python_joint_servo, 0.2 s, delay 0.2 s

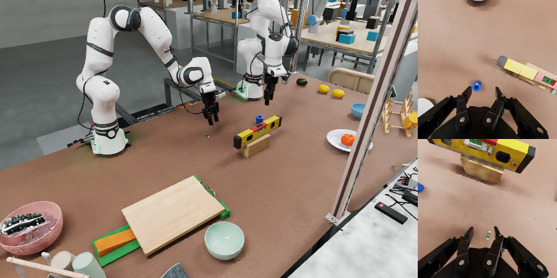R joints 101 18 -31 -133 -18 154 67, 228 -20 97, 32 1 -95, 35 -93 11, 56. L joints -39 -6 2 -142 3 133 -64, 363 264 185, -2 4 -100, 41 -91 -5, 65. Camera 1270 -850 857, -67 51 -55, 61 79 -1
right.servo_j([1.768, 0.307, -0.549, -2.316, -0.314, 2.691, 1.161])
right.gripper.move(0.056)
left.servo_j([-0.672, -0.109, 0.028, -2.485, 0.044, 2.327, -1.109])
left.gripper.move(0.065)

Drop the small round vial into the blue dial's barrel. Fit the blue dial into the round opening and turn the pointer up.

right.servo_j([1.954, 0.272, -0.646, -2.457, -0.511, 2.761, 1.676])
left.servo_j([-0.657, -0.161, 0.002, -2.564, 0.019, 2.373, -1.377])
